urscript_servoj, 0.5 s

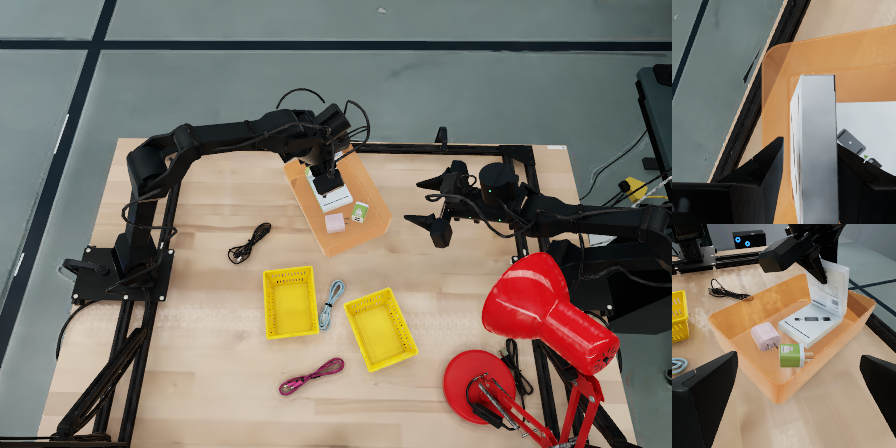R joints -29 60 20 15 -9 -4, 139 -156 153, 31 86 -40, 94 -33 0, 79. L joints 30 118 95 -43 -15 10, 273 52 109, 42 -22 -88, -86 -41 -30, 24. Camera -336 7 1023, 43 1 -90, 2 -100 0
servoj([-0.5041, 1.0400, 0.3519, 0.2666, -0.1534, -0.0775]) # right
rq_move(4) # right
servoj([0.5189, 2.0532, 1.6496, -0.7429, -0.2646, 0.1704]) # left
rq_move(178) # left

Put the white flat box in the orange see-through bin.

rq_move(1) # right
servoj([0.4412, 2.0650, 1.6267, -0.7263, -0.2961, 0.0930]) # left
rq_move(109) # left
